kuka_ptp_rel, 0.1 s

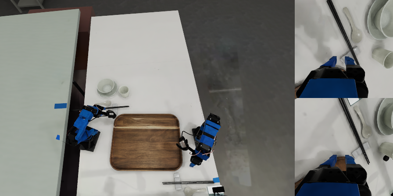R joints -57 -46 49 67 3, -145 -228 88, -30 17 -94, -83 44 35, 18. L joints -81 -45 48 66 3, 154 243 88, 33 -13 -94, 87 -36 35, 17. Camera -197 -26 912, 46 1 -89, -2 -100 -2

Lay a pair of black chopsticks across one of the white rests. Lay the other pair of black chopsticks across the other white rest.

END
